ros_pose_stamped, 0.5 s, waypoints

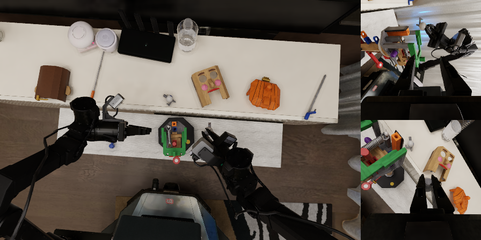R 384 -111 195, 67 45 -60, 72 -59 36, 9. L 374 64 210, 4 -98 -17, -9 -17 98, 44. Camera 384 -34 870, 5 1 -100, 8 -100 -1
right_pose: {position: {x: 0.3843, y: -0.1110, z: 0.1951}, orientation: {x: -0.772, y: -0.450, z: -0.448, w: 0.028}}
right_gripper: {position: 0.0095}
left_pose: {position: {x: 0.3742, y: 0.0637, z: 0.2105}, orientation: {x: 0.765, y: -0.022, z: 0.045, w: 0.642}}
left_gripper: {position: 0.0438}

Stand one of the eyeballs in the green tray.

right_pose: {position: {x: 0.3460, y: -0.0663, z: 0.2274}, orientation: {x: -0.780, y: -0.406, z: -0.457, w: 0.134}}
right_gripper: {position: 0.0000}
left_pose: {position: {x: 0.3736, y: 0.0637, z: 0.2098}, orientation: {x: 0.765, y: -0.023, z: 0.044, w: 0.643}}
left_gripper: {position: 0.0443}
